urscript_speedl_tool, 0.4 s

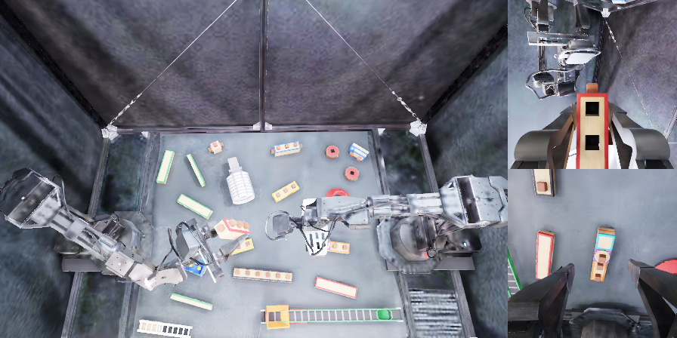R 148 905 178, 2 100 -9, -4 9 100, 54. L -48 738 162, 86 7 50, -51 13 85, 31. Camera 1056, -2 92 40, 100 2 0

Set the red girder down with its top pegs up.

speedl(in_tool([0.091, -0.005, -0.118, 0.12, 0.38, -0.22]), a=5) # right
rq_move(17) # right
speedl(in_tool([-0.001, 0.001, 0.000, 0.00, 0.00, 0.00]), a=5) # left
rq_move(253) # left
